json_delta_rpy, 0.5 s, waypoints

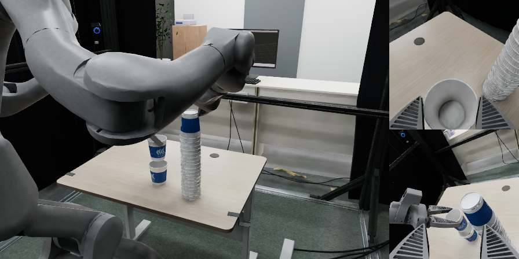R 375 -316 403, 60 63 -50, 37 -77 -52, 81. L 513 -107 201, 44 -43 -79, -70 -72 0, 81. Camera -447 -720 682, 84 39 -36, 42 -91 -1

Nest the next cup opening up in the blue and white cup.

{"right": {"position": {"x": -5.7, "y": -6.9, "z": -6.3}, "rotation": {"roll": -6.2, "pitch": -2.8, "yaw": 3.2}, "grip": 0.69}, "left": {"position": {"x": -4.0, "y": -1.4, "z": -1.1}, "rotation": {"roll": -0.2, "pitch": 0.5, "yaw": -0.2}, "grip": 0.67}}
